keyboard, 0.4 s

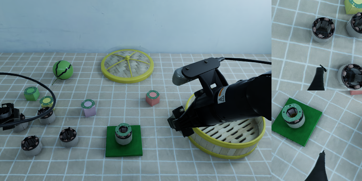R 109 347 308, -35 79 50, 84 3 54, 65. L -314 382 317, -5 81 58, 98 -6 17, 66. Camera 514, 0 67 75, 100 -1 0

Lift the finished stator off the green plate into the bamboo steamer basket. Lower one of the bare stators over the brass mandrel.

R> a48 f27 w9 k3 q5 l3 x1 L> a14 f20 w22 k3 j1 x1
